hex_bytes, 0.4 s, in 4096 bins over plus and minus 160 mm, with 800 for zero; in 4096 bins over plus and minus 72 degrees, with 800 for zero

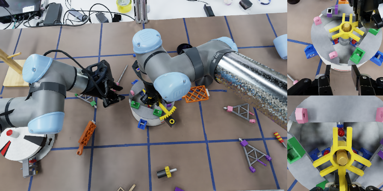R 29 675 283, 12 98 -15, 78 0 63, 12. L -114 628 302, 55 82 16, 27 0 -96, 37. Camera 803, -4 91 42, 100 4 0

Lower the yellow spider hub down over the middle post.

819800874800800800FF6800800800800800800934
